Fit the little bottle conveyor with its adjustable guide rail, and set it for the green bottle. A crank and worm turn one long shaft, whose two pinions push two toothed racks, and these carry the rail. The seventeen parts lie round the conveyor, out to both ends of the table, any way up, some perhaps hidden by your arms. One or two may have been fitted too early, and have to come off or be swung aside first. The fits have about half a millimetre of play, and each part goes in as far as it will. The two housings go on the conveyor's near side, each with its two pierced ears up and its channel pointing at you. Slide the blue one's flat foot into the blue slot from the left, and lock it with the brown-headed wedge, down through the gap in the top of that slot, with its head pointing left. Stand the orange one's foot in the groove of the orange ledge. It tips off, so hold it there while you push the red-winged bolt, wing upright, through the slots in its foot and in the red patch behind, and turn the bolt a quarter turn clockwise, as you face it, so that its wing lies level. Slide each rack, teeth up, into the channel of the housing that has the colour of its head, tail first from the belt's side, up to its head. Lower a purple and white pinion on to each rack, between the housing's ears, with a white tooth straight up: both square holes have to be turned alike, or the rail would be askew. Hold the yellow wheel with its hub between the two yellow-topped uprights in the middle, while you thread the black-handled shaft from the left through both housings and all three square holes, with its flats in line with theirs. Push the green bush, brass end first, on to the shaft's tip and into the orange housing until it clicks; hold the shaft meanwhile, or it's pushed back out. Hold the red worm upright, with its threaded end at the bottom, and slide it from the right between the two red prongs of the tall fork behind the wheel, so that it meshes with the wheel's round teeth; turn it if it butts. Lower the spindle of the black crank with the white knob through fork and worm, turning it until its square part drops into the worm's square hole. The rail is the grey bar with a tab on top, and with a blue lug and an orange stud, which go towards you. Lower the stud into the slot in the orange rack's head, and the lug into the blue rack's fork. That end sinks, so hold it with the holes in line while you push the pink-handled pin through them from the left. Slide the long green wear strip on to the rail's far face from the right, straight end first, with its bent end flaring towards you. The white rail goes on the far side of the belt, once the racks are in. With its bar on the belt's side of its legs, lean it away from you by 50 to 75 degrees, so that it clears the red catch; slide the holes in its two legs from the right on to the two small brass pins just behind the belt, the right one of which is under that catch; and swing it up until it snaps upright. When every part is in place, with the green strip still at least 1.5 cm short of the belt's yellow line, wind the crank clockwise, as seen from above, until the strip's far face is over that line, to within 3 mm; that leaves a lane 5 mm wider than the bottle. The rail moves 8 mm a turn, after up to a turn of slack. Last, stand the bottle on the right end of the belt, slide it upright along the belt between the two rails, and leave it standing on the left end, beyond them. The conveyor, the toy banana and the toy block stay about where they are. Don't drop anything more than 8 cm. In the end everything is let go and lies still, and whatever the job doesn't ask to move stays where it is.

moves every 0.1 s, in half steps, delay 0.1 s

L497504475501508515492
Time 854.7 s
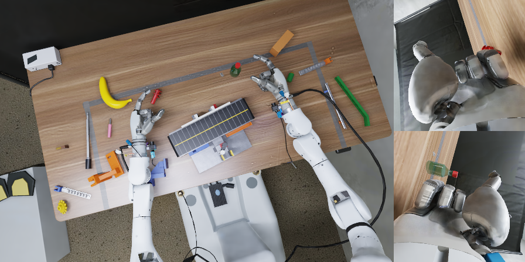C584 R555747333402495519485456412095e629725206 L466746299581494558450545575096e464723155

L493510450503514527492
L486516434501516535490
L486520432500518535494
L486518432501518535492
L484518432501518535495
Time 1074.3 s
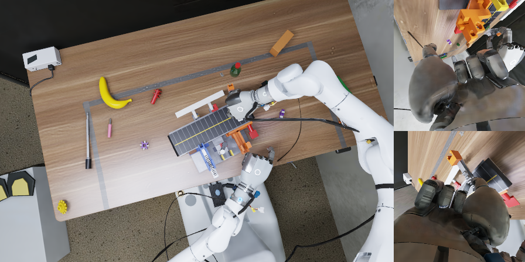C584 R537750298490588546593492535009e622671251 L565750251515586549515449585053e469727139

R462500474500482498494
R469500482500486498494e474474509
R480500488500490500494e480474508
R498504491
R506506491
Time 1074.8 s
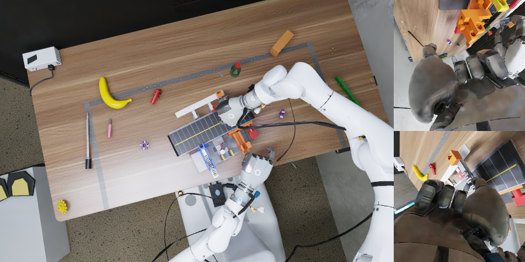C584 R531750293486588544589492545009e617668252 L565750251515586549515449585053e469727139

R505510487
R503510486498498500494
R502508488e504490501
R502508488e506488501
R508508491502498498494
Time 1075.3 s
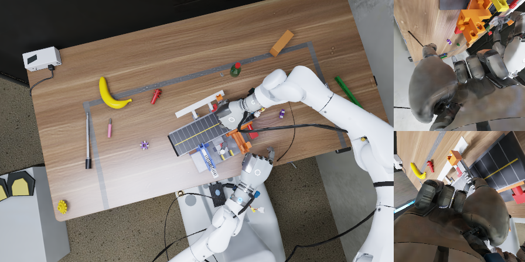C584 R531753289485589543589493546009e619668252 L565750251515586549515449585053e469727139

R505502497
hold
hold
hold
R502506498502500502494
R503510494501500506494
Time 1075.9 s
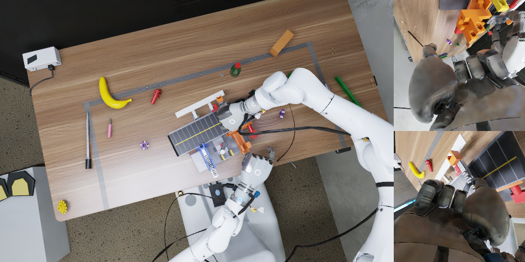C584 R531753289484588544588492546009e621668252 L565750251515586549515449585053e469727139

R506514491500500508494
R506508489
R506504489
R501500494
hold
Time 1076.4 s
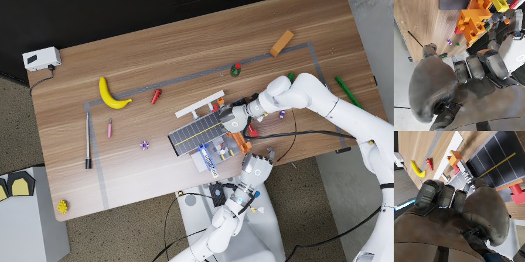C584 R533755287481588545588495546009e625670251 L565750251515586549515449585053e469727139

hold
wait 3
R501498494
R504498491498500500494
R506500489
R506500491
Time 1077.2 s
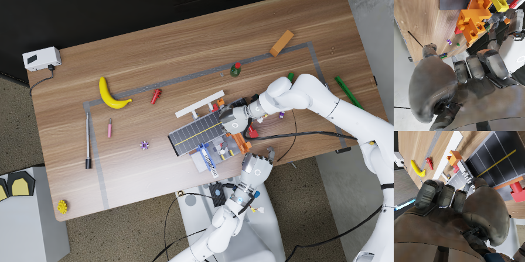C584 R533755286481588544588496546009e626670250 L565750251515586549515449585053e469727139

R503500493
R503500496
hold
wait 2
R503502493
R507502487
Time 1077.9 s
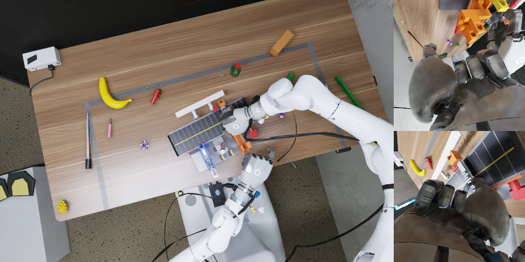C584 R534755285481588544588496546009e627670250 L565750251515586549515449585053e469727139

R506500491
R504500491
R504500489
R504500491
R504500491
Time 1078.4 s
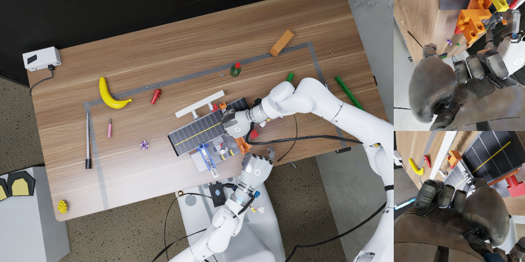C584 R535755282481588544588496546009e629670249 L565750251515586549515449585053e469727139

R506500489
R504500489
R501500496
hold
hold
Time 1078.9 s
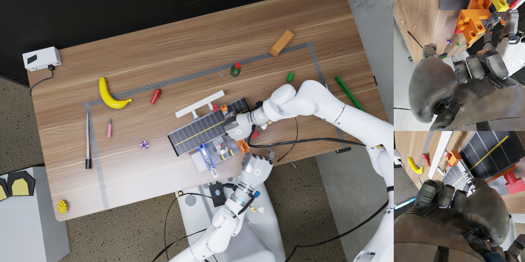C584 R536755280481588544588495547009e631670248 L565750251515586549515449585053e469727139

hold
R500500500500500500524
R500500500500500500524
R500500500500500500517
hold
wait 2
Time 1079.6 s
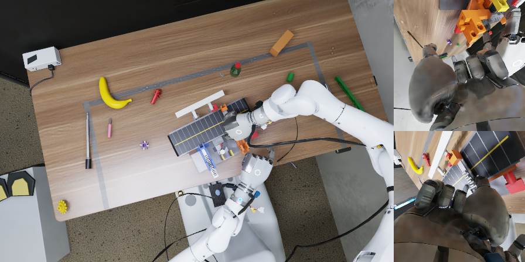C584 R536755280481588544588496546027e631670248 L565750251515586549515449585053e469727139

hold
R503492496
R505484495
R507474493
R510470492
R507480495
R504492501
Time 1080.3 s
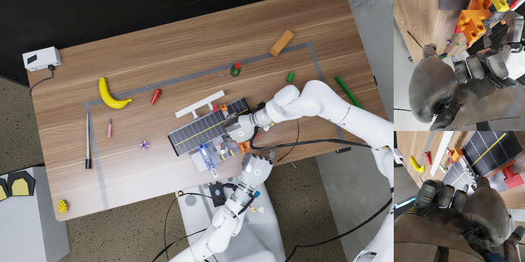C584 R537750278481588544588496547027e633668248 L565750251515586549515449585053e468727138

hold
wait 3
R499492506498508500508 L482476499498498498500
R498482512494514501508 L464452497499496496500
R498476520491516502500 L450436497499496496500
R499484518494512501500 L467460494
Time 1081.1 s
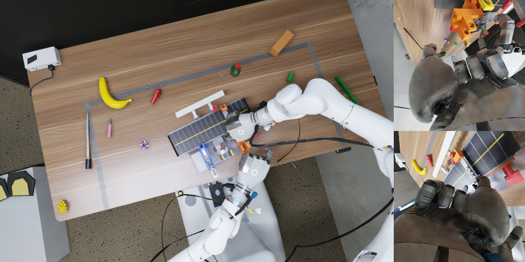C584 R537748279483589542591497541034e634668248 L561744251516586548513450586053e466726138

R497488518494514501507 L466462496498496498500
R495488515492518500507 L458454494497496495500
R498486522490520500500 L450440495499494494500
R497490516494512501500e493486505 L465462493
R497494518494514501507 L463470491497498495500
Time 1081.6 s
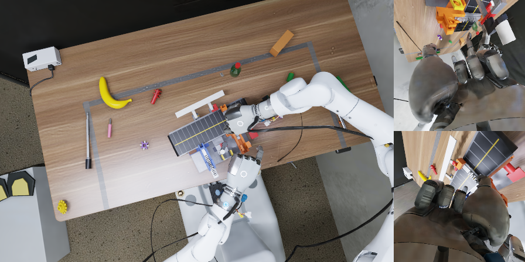C584 R536744283488592537596501528040e633667248 L552732250518586548507450587053e459721135

R499496518490518500507 L451464493495496493500
R499496524490522500505 L438452496499494496500
R497500516494514499500 L461472493
R497502514492514499508 L457480492498496498500
R497502516490518500507 L443478489495494493500
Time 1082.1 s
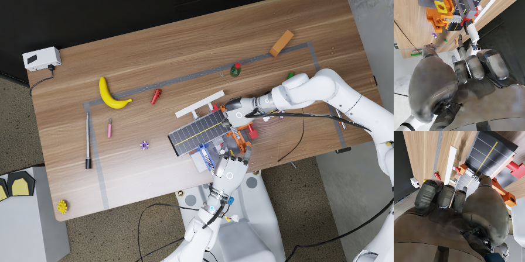C584 R536742287493595532599503515048e632665249 L541723249521586546502452588053e450713132

R497500524490520500500 L429472490495492493500
R499504516494514501500 L456488487496496497500
R497504514494514501500 L456498485496496497500
R497506514490518500500 L441496487493496493500
R500508520488520500500 L427496486493494495500
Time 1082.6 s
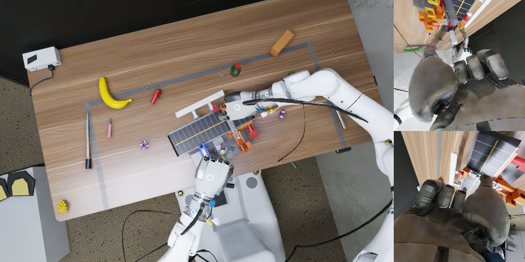C584 R534741291496597524600504498052e631666249 L524715249525585547492454588053e442700125

R501508515492514500500 L456512484492498499500
R499508514492514500500 L457524480491496496500e509482451
R497510514490518500500 L442514485491494492500e521494435
R498512520490520498500 L425516486492490488500
R500510510492512499500 L452522485492494490500
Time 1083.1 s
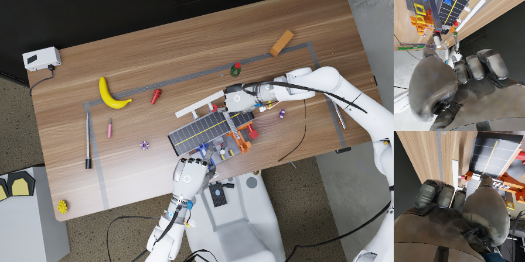C584 R534742295499599517598504483052e630667249 L510714247527585545486457589053e441691114

R500512512492514500500 L450520486491494492500
R497516516490518500500 L439508488494494491500
R499520518488520500500 L422508491494490489500
R500516512492514499500 L447512492493492493500
R500524512492514499500 L446510494495492493500
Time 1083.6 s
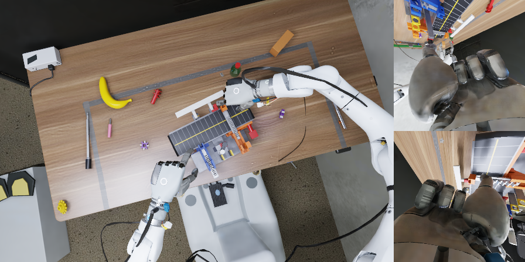C584 R533744299500600510596503471052e629669249 L497715245530585543479462590053e445691105

R498530512490516500500 L438502492496494491500
R499538514490518500500 L420504493496490491500
R500530508492514500500 L444504493497494493500
R502526498494510499500 L448504494495494493500
R505524495494508499500 L436502494496494491500
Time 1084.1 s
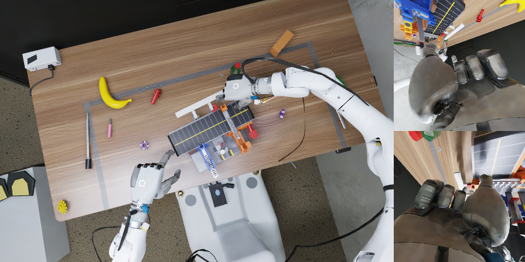C584 R532749302500600503591501458052e629672249 L482716244534584541471467590053e448691100

R508526489494510499500 L422502495496490491500
R507520493496508499500 L446504496495492493500
R505512493 L448502494497494493500
R503506496 L438500492498494491500
R500504498 L420500495496492491500
